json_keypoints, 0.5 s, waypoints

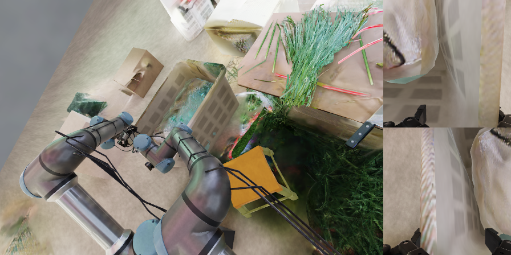R 301 613 331, -6 44 -89, 89 -38 -25, 87. L 421 901 333, 5 13 -99, -92 39 0, 88. Camera 158 -208 1134, 31 61 -73, 24 -79 -56
{"right": {"points": [307.9, 560.1, 438.2, 253.1, 634.0, 344.2, 348.4, 592.7, 317.4]}, "left": {"points": [415.1, 885.5, 452.4, 371.6, 921.4, 333.5, 470.9, 879.8, 333.4]}}

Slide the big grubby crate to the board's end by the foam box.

{"right": {"points": [332.7, 549.4, 442.5, 278.6, 623.6, 348.5, 373.9, 582.0, 322.1]}, "left": {"points": [440.2, 874.1, 453.7, 397.3, 909.8, 334.7, 496.3, 868.0, 335.0]}}
